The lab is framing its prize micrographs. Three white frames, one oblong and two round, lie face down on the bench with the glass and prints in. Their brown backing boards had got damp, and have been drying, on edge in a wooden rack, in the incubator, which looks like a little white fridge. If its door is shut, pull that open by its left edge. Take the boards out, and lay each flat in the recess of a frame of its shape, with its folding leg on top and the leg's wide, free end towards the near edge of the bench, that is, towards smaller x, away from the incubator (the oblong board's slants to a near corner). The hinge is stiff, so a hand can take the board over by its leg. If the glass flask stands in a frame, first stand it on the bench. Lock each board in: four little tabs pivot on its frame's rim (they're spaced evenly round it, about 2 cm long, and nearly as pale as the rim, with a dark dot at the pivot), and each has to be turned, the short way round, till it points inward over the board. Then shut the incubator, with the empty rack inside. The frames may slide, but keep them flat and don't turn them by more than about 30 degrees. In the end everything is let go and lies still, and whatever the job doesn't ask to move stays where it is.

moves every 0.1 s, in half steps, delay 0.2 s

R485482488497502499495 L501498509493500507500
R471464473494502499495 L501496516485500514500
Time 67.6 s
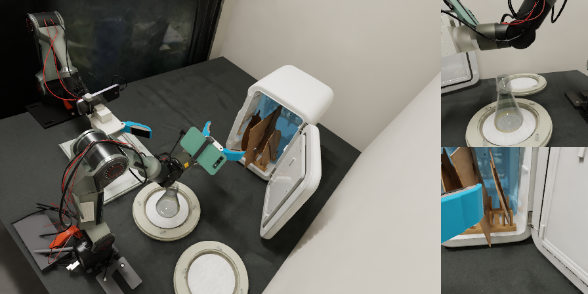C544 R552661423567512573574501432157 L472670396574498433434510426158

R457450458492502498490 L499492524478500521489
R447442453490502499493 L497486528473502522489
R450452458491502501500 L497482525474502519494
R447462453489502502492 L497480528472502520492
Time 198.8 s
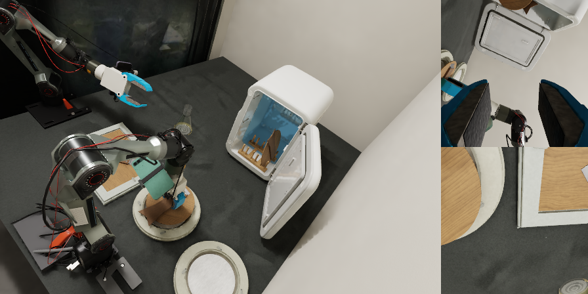C544 R512707378509599513432496573038 L473660453589500455520410538049

R489510483492498505490
R489510483492500505490
R488510484492500505490
R490508488494500506490
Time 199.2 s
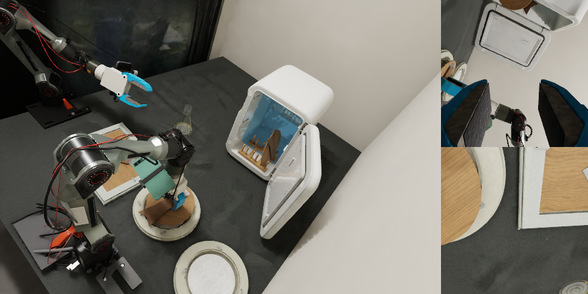C544 R512707377509599513432497573038 L473660453589500455520410538049

R492504491
R495502496
hold
hold
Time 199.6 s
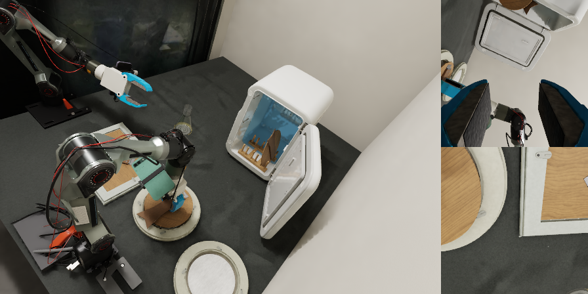C544 R511708376506599510431497573038 L473660453589500455520410538049

hold
hold
R502500503498500501490
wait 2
R498504501
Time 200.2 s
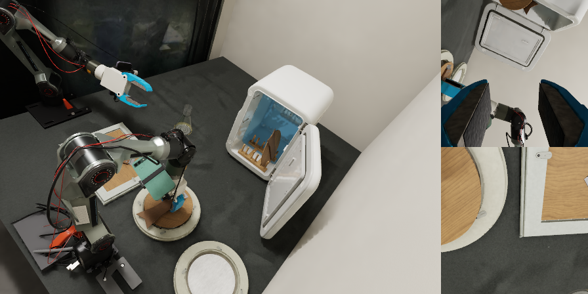C544 R511708376506599510432497573038 L473660453589500455520410538049

R497510499
R499512498
R499514498
R500516500
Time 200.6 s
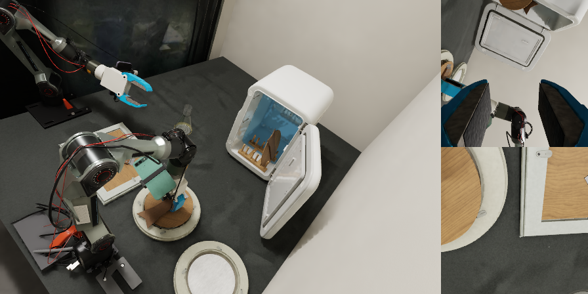C544 R511708376505599509432497573038 L473660453589500455520410538049

R500516500
R501514502
R500512500
R500508496
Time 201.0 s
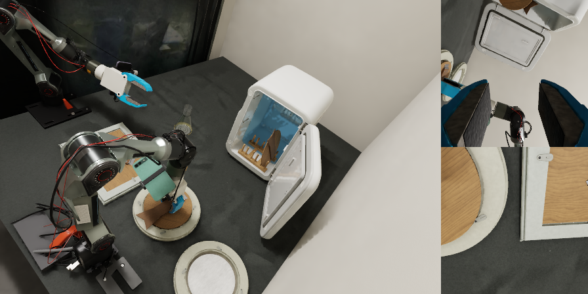C544 R511710375505600508432497573038 L473660453589500455520410538049

R500506493
R499506491
R500504488
R498504489
R498504489
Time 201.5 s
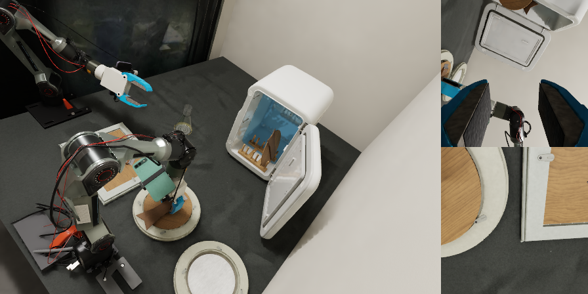C544 R511710375505600508432497573038 L473660453589500455520410538049

R499504491499498498490
R499504491497498499490
R498506494496500500490
R499510491
R498510494494500502490
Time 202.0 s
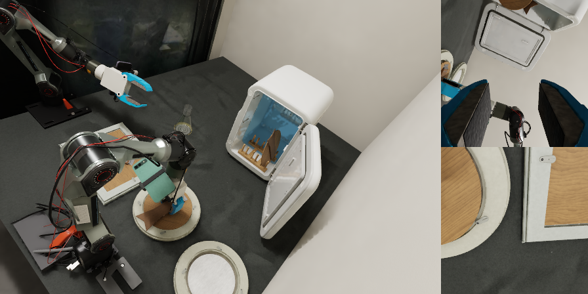C544 R511710374505600508432497573038 L473660453589500455520410538049

R498512494492500503490
R500512496492500503490
R499510498494500502490
R499508498
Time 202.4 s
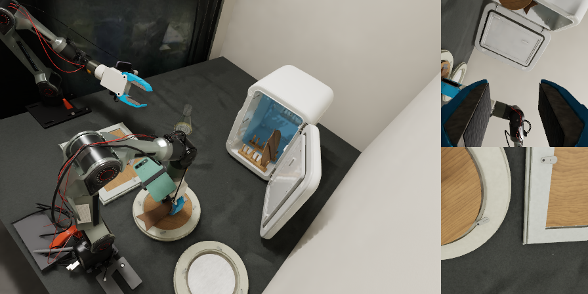C544 R511711374504600507432498573038 L473660453589500455520410538049

R498506501
R498506501
R500506500
R500506500
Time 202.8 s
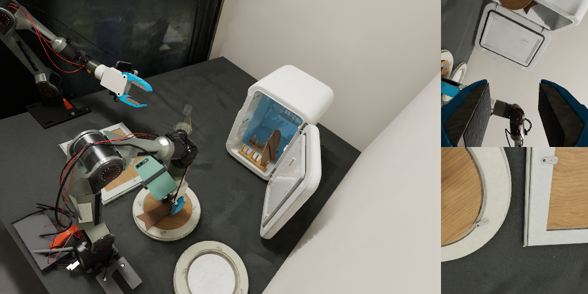C544 R511711374503600505432499573038 L473660453589500455520410538049

R500504500
R500504500
R498504501
R500504500
R500504500
hold
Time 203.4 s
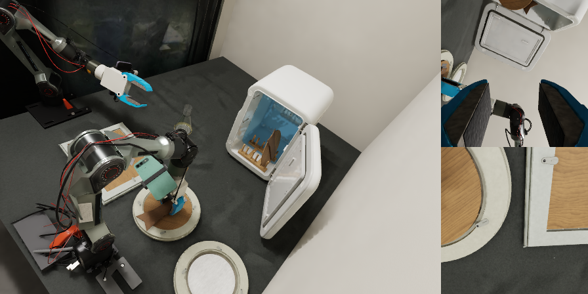C544 R511712374504600504432499573038 L473660453589500455520410538049

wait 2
R496504498
R497502499
R497502499498500501514
R497500499498500501510
R497496499500500500530
R502496496500500500523
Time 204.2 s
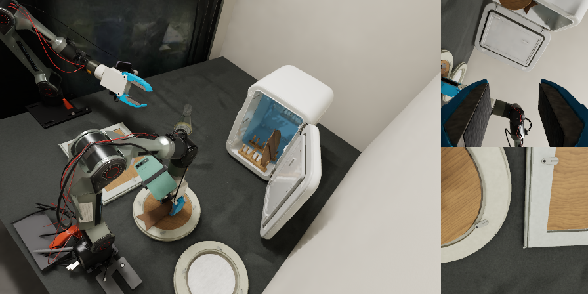C544 R511712375503600504431499573043 L473660453589500455520410538049

R505486492502500496513
R506474494505500492500
R506468494506500491500
R508462497510500489500
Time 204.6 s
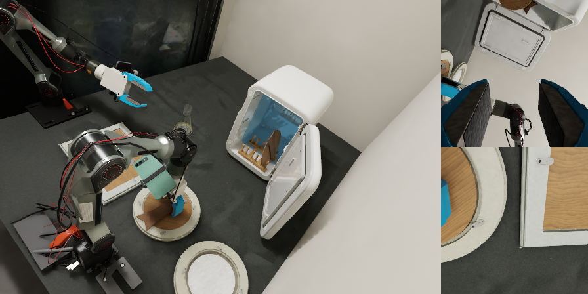C544 R510712375503600504431499573070 L473660453589500455520410538049

R509458499510502486500
R509456499512504485500
R518460498510514486496
R528464499509522487500
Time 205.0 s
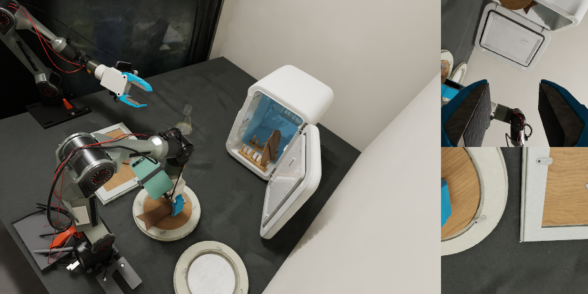C544 R510709375507599507431499573070 L473660453589500455520410538049

R538472497505536490492
R546476497504544491493
R552476500504548491491
R554482499502550492493
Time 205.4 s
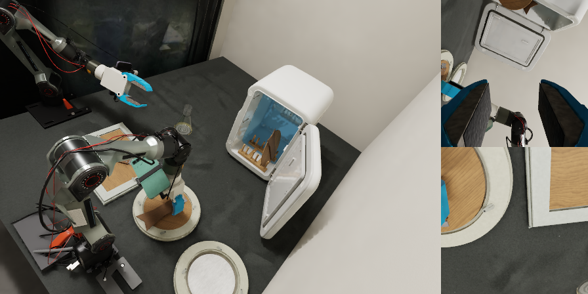C544 R513705374512599509442500581063 L473660453589500455520410538049

R556484498502552492491
R556486498500552493493
R556486498501552490491
R554486496501550490493
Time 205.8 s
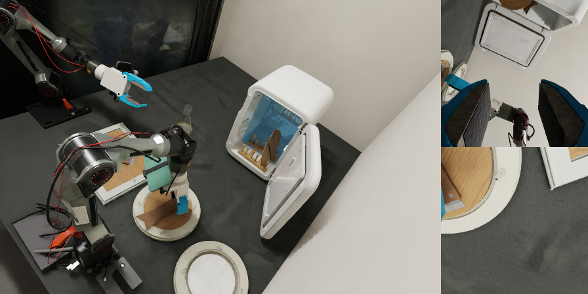C544 R518705373516599505463502593052 L473660453589500455520410538049

R553486497501550490491
R556488498502550492493
R556488498502552492490
R554488496501552490493
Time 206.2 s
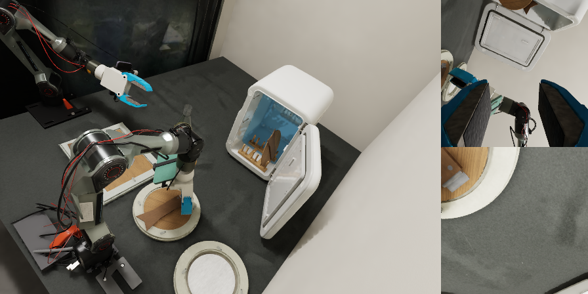C544 R526706373520598497493504600039 L473660453589500455520410538049

R552490496501552490491
R549492495501548490494
R537490495502534492500
R530492495501524494500
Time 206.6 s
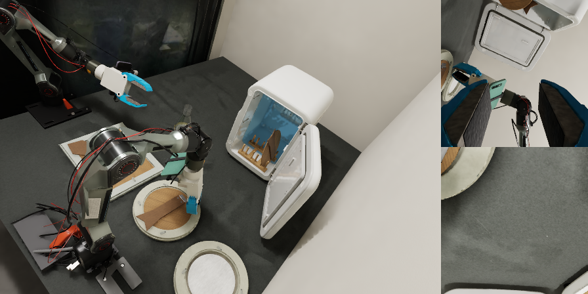C544 R533707373521597491522504597028 L473660453589500455520410538049

R526496496500518496500
R526498496500516496500
R521494496500512496500
R518494498501508497500
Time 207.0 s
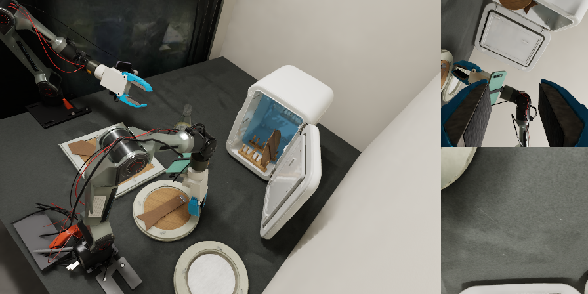C544 R536709372520597487535505593026 L473660453589500455520410538049

R516496499
R515500498501502497500
R513498499
R513496499
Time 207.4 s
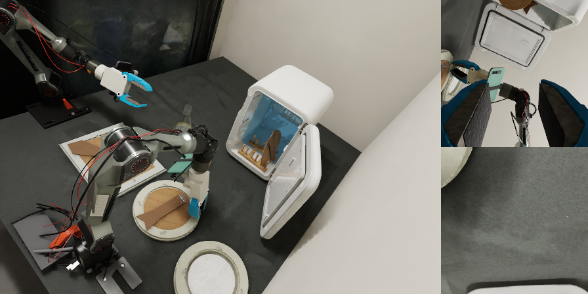C544 R537710371519597485539506592026 L473660453589500455520410538049

R513496499
R513496499
R513496499
R513496499
R513496499
R509496499
R504494500
R503494501
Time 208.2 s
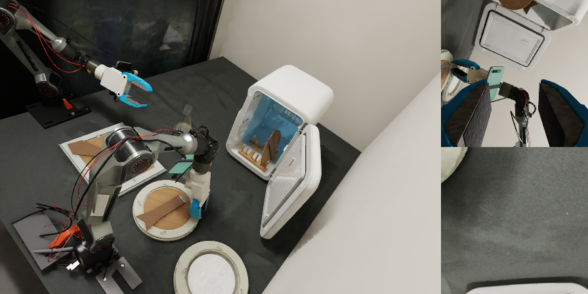C544 R538711371520597485539506592026 L473660453589500455520410538049

R501494502
R500494500
R498496501
hold
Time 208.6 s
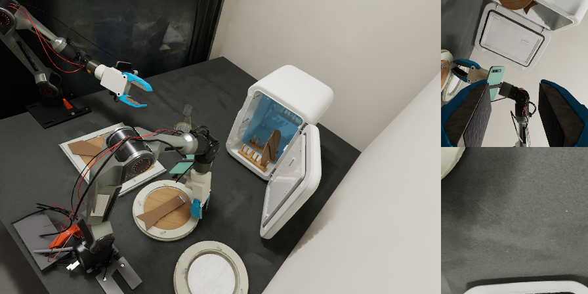C544 R539710371521597485540506592026 L473660453589500455520410538049

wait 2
R499504498
R499510498
R499510498
R498510497
R497508495
R497508495
R492508495
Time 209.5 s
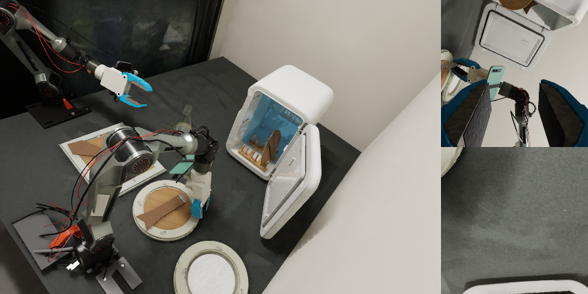C544 R539711372521597486539505592026 L473660453589500455520410538049

R489508498
R487508499
R484508501
R484508501498496504500
R483508503498492504500
R483508506498478504500
R482506509498466504500
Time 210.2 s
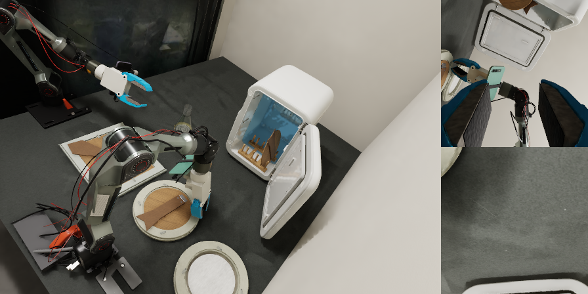C544 R539711372522597486540505592026 L473660453589500455520410538049

R482508509498458504500
R481508507498456504500
R481508507498456501500
R480508506497456502500
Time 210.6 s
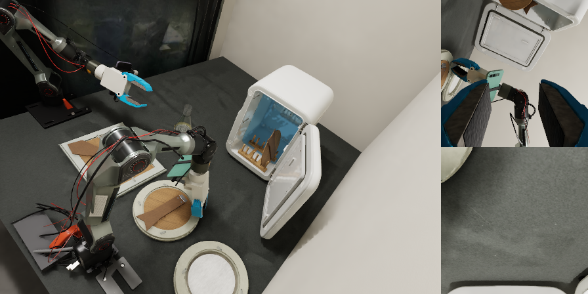C544 R539711373524597489525505597026 L473660453589500455520410538049

R479508504497464502500
R478508502498470504500
R475508497498482504500
R475510494498490504500
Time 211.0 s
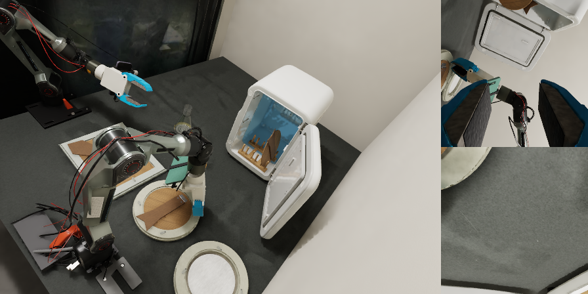C544 R538711374527596494504505600026 L473660453589500455520410538049

R474510493499496506500
R475510490499496506500
R474510488499496506500
R473510487497498507500
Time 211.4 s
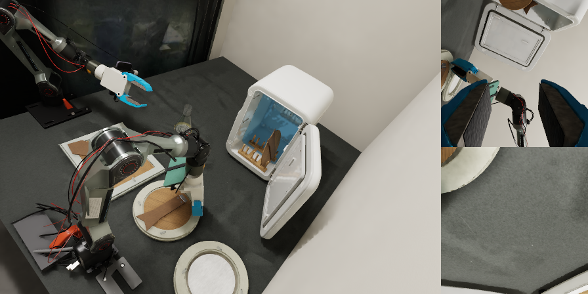C544 R537711374527596495500505600026 L473660453589500455520410538049

R470510486497498507500
R470510486497498507500
R473510487497500507500
R475510490497500507500
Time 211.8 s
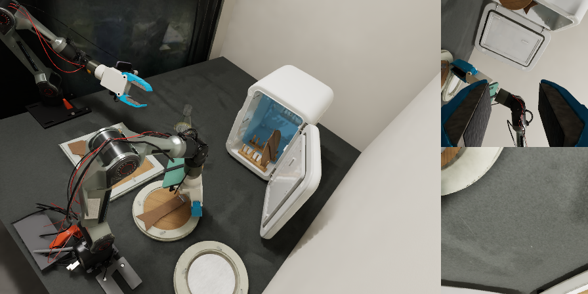C544 R536711373528596496498504600026 L473660453589500455520410538049

R477510491497500507500
R477510491497500507500
R478506495497500507500
R480504498496500505500
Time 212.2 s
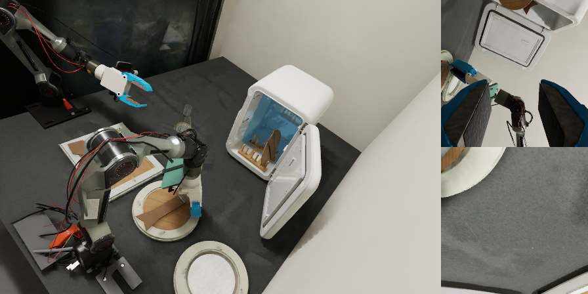C544 R536711373528596496498504600026 L473660453589500455520410538049

R486498500
R488494500
R489486498499502503500
R492476495501504502500
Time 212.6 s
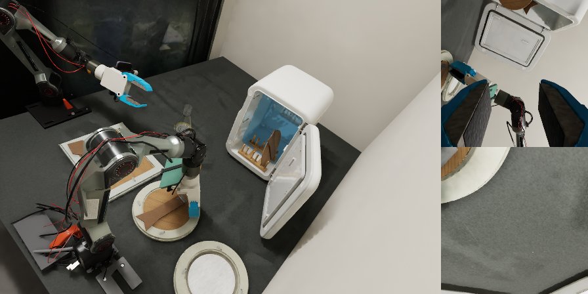C544 R534711373527596496498505600026 L473660453589500455520410538049

R490470488506514501500
R488464481508524502500
R486468474512536500500
R480474465513544501500
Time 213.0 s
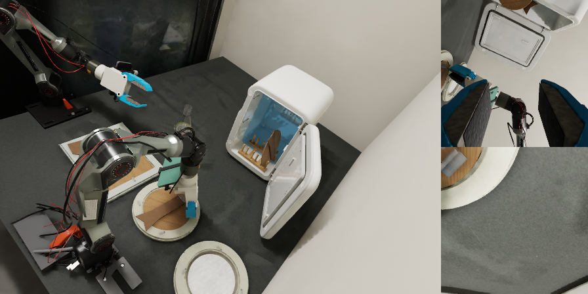C544 R531709370524597494500506600026 L473660453589500455520410538049

R477480460514548500500
R473484458514548503500
R474486459514548503500
R474488459514548503500
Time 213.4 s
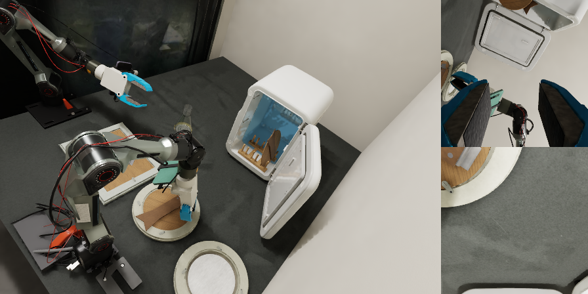C544 R527705364522597495523500597026 L473660453589500455520410538049

R475488461513548501500
R476490463513548501500
R478490465513550501500
R479492463513550501500
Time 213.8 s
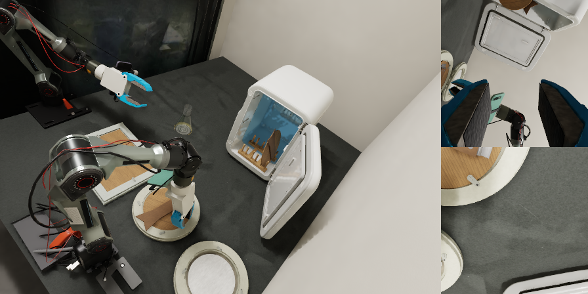C544 R523704357519598495547495588026 L473660453589500455520410538049

R479492463511548502500
R479494466512548504500
R480496468511548502500
R481498470511546502500
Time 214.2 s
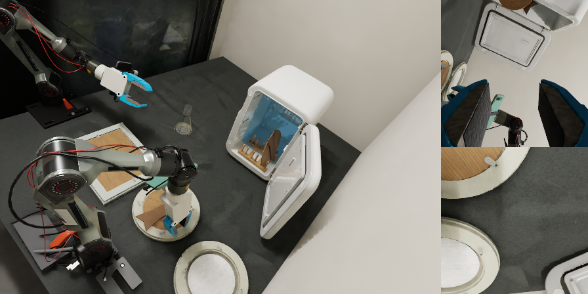C544 R519703350516599496568492572026 L473660453589500455520410538049

R485506476509538504500
R489512483507530503500
R495518492504518502500
R502520499503510501500
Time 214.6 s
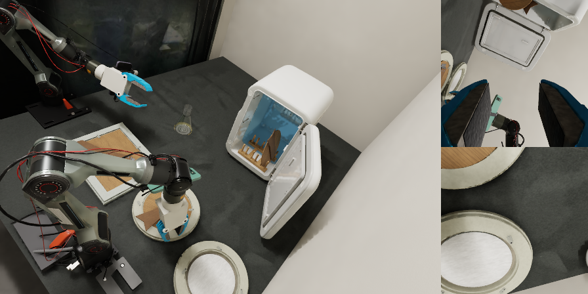C544 R515704345512599497583491555026 L473660453589500455520410538049

R508518502503506498500
R512516504
R511516502
R511518502500504500500
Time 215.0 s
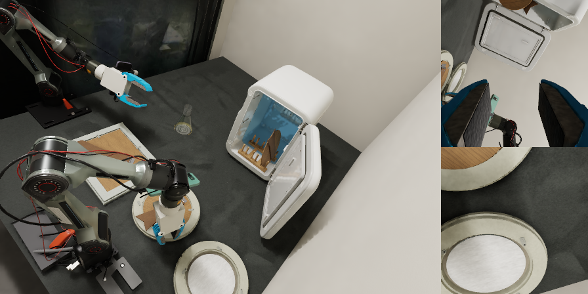C544 R513707343510599497586493550026 L473660453589500455520410538049

R511520502
R511514502
R511508502
R511502502
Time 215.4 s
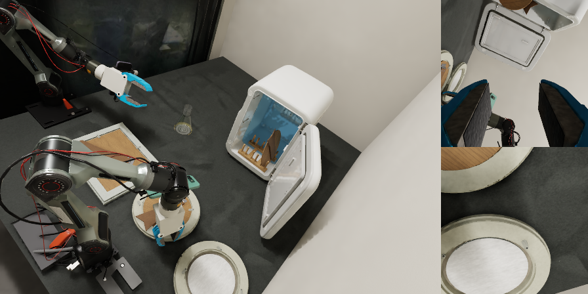C544 R513710343509600497587493549026 L473660453589500455520410538049

R509502504
R509502504
R509502504
R507500503
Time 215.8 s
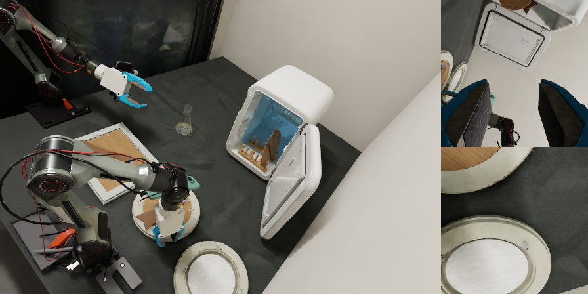C544 R513711343509600497587493549026 L473660453589500455520410538049

R504498502
hold
hold
hold
